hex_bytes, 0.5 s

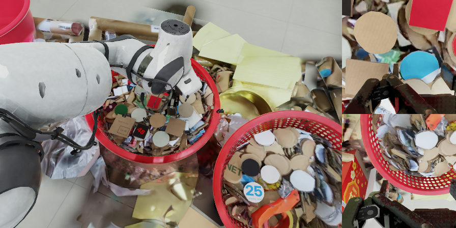R 412 470 60, 16 86 48, -94 -2 35, 88. L 10 705 425, 0 100 -1, 16 1 99, 63. Camera 876, 0 87 49, 100 0 0

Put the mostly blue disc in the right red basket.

8008008008008008000008027FB80880580281A786
